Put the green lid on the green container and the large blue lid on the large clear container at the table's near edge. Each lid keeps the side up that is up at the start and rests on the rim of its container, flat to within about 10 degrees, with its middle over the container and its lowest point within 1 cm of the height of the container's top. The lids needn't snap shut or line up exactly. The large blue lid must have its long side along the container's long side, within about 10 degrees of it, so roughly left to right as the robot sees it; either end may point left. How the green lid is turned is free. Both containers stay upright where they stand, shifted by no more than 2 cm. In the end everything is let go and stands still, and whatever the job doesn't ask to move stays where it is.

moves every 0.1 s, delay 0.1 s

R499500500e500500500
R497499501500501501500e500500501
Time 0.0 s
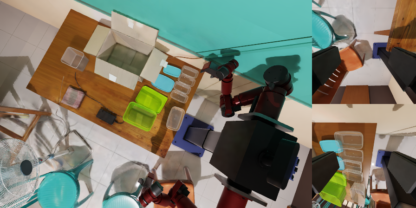C583 R590785345478597511590525464078e617766294 L485782158501600501543499590078e524761137

R494498503501502501500e500500502
R490497505502503501500e499500503
R487496506502504502500e499500504
R484496506501505503500e499500505
R481495507501506503500e499500506
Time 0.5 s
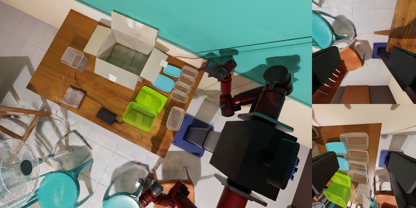C583 R584784348475596515586529458078e616766295 L485782158501600501543499590078e524761137

R479494507502507504500e499500507
R477494507502507504500e500500506
R475495506501508504500e499500507
R472494505501509506500e499500508
R471494504501509506500e499500508
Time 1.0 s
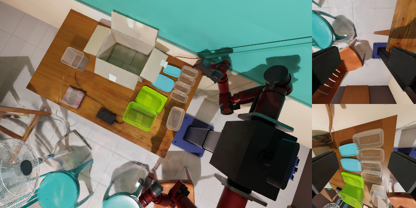C583 R570780351469593521575538446078e615766299 L485782158501600501543499590078e524761137

R471496502500509506500e499500509
R470496500499509506500e498500510
R470497499498510506500e498499511
R469498498497510507500e498499511
R470500497497510506500e498499510
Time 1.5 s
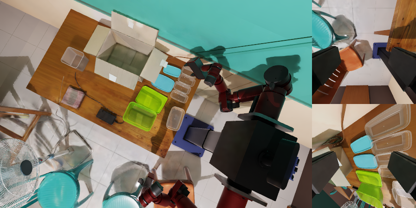C583 R553779350461589525558544432078e615766304 L485782158501600501543499590078e524761137

R471501495496511506500e498499510
R472503493495511506500e499499511
R473506493494511506500e499499511
R474507492493512506500e499499510
R476509491493512505500e499498510
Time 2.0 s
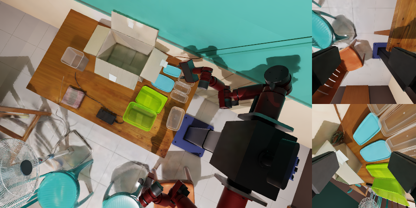C583 R537781346456587524535541416078e614765309 L485782158501600501543499590078e524761137

R479511491493512504500e499498510
R480513491492512504500e499498510
R482514492492512504500e499498510
R485515493492513503500e499498510
R487516493492513502500e499498509
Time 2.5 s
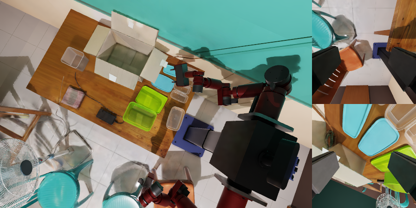C583 R526788340455587521510528405078e613764314 L485782158501600501543499590078e524761137

R488516494492512502500e499498509
R490516495492512502500e499498508
R492517496492512501500e500498508
R494516496492512501500e500498507
R496515498493511501500e500499506
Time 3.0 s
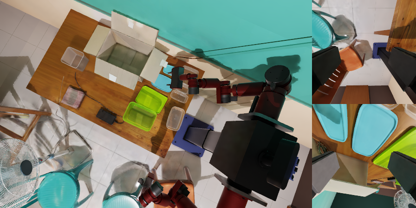C583 R521797337456588517486512402078e613763319 L485782158501600501543499590078e524761137

R497514498494510500500e500499506
R497513499495509500500e500498505
R498511500496508501500e500499504
R499510500496507500500e501499504
R500508500497506500500e500499503
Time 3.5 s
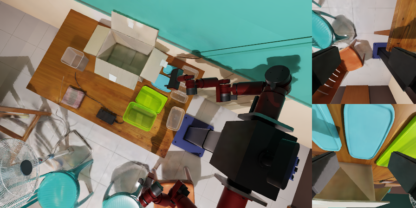C583 R520804336458590515470502405078e613763321 L485782158501600501543499590078e524761137

R499505501498504500500e500499502
R500504500e500500501
Re500500501
hold
hold
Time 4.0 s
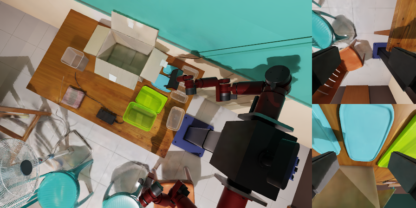C583 R519805336459590515466500406078e613762322 L485782158501600501543499590078e524761137

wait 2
L498501504e500500501
L494504514500499502500e499499504
L488507528501497504500e499498509
L485510541501496506500e499497513
L482512552501496508500e499495517
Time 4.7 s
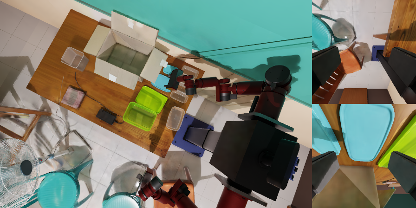C583 R519805336459590515466500406078e613762322 L480785170494600502539500592078e524759141

L482513561502496510500e499494520
L483513568503497511500e499493521
L485513571504498513500e499491523
L488510573505499514500e501491523
L494508572505501514500e501490523
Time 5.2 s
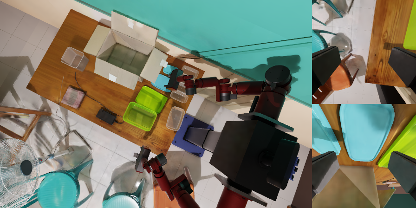C583 R519805336459590515466500406078e613762322 L470792207471595508533502594078e524756151

L498505569506502514500e502490522
L501503563507503513500e503491520
L504501557507505512500e503492517
L506500546506505509500e503493514
L505499533505503506500e502494511
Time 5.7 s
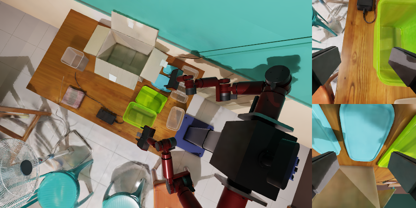C583 R519805336459590515466500406078e613762322 L469794239451584523539498592078e524752161

L504499519503502504500e501496507
L502499507e500498503
hold
hold
hold
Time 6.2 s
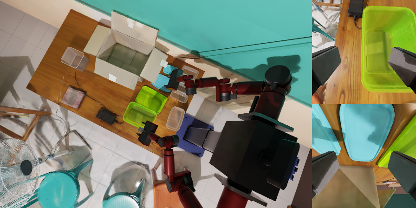C583 R519805336459590515466500406078e612762322 L470794244448582525540497591078e525751163

hold
R497507501 L500504500500500500495
R494515502 L500508500500500500495
R493521503500501500500 L500512499499500499490
R491525503 L500515499499500499490e512508503
R492524502 L500515499500500500490e514510503
R493520501 L503517500500500499490
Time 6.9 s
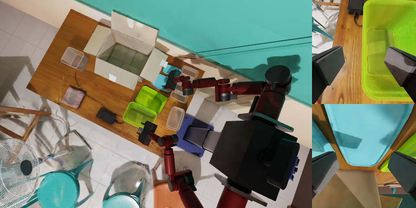C583 R515816337458590515466500406078e611761321 L470800244449582525541497591060e527753163

R494517501 L501516499499500500490
R495514501 L500515499500500500490
R496509501 L500512499500500499490
R497507501 L500510499499500500490e508504503
R499503500 L500504500500500500490e508504503
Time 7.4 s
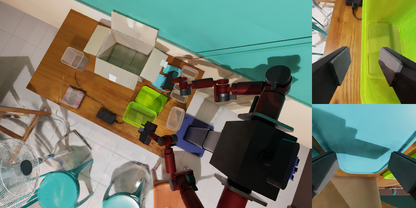C583 R513823338459590515465500406078e610760320 L469806244448582525541498591041e530755163

L502502500500500499490
L500500500500500500490
L500500500500500500490
L500500500500500500490
L500500500500500500490
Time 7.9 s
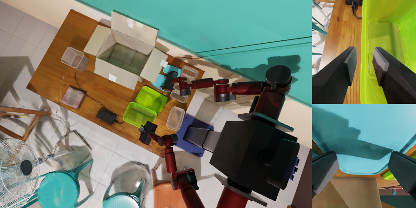C583 R513823338459590515466500406078e609760320 L470807244449582525541498591021e531755164

L500500500500500500490
L500500500500500500491
L500500500500500500493
L500500500500500500495
L500500500500500500495
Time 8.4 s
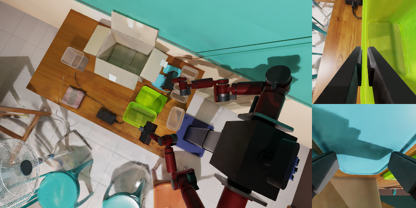C583 R513823338459590515466500406078e609760320 L470807244449582525540497591007e531755164

L500500500500500500495
L500500500500500500495
L500501500500500500505
hold
hold
hold
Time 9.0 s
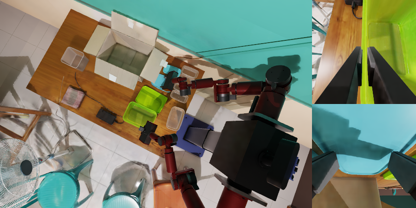C583 R513823338459590515466500406078e609760320 L470807244449582525540497591007e531755164

R500501500
R499502500
hold
hold
hold
hold
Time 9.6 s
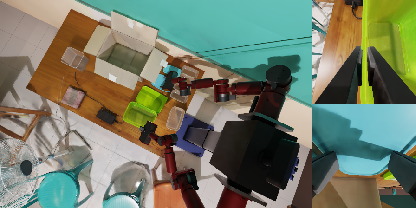C583 R512823338459590515466500406078e609760320 L470807244449582525540497591007e531755164

R499500499499501500500
R498499498
R495499497
R493500496
R492500495500501500500
R492500495
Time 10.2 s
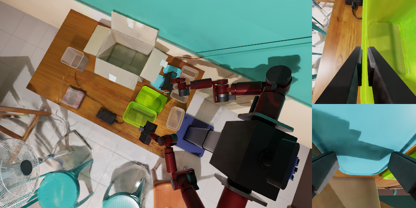C583 R510823336459590515464499407078e606758319 L470807244449582525540497591007e531755164

R492499495500501500500
R493499495
R493500495500501500500
R493500495
R493499494
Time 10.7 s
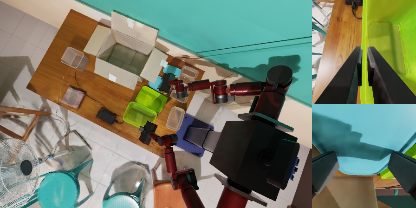C583 R506823333459590516463499407078e602754316 L470807244449582525540497591007e531755164

R493499494500501500500
R493500493
R494500493
R495500494
R496500495
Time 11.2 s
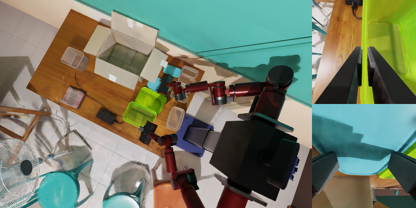C583 R503823330459590516462500408078e599751314 L470807244449582525540497591007e531755164

R498500497
hold
hold
hold
R500491500500501500460
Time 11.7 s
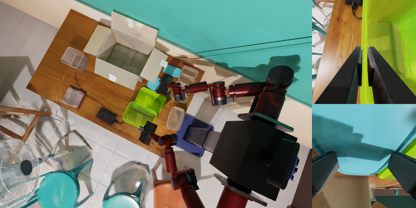C583 R502823330459590516462500408078e599751314 L470807244449582525540497591007e531755164

R501482501500501500460
R506479509500500501460
R511479517501500502477
R517487523502501503490
R520494526501502503500
